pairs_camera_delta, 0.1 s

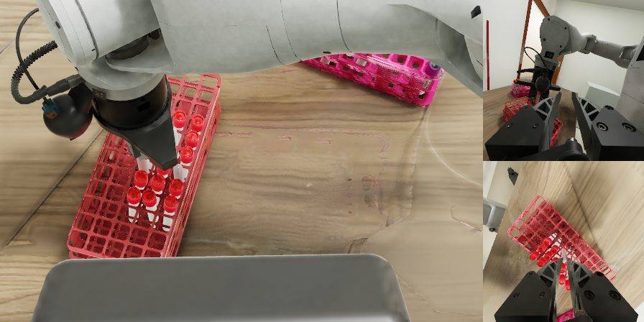R -107 -11 828, -2 44 90, -50 -78 38, 10. L -214 19 655, 97 -20 12, 23 71 -67, 25. Camera 842, 1 -44 -90

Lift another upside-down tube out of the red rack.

R: position x=+1 y=-4 z=-10 rotation rx=+0.0 ry=+0.1 rz=+0.1 grip=-10 | L: position x=+0 y=+0 z=+0 rotation rx=+0.0 ry=-0.1 rz=+0.0 grip=+1
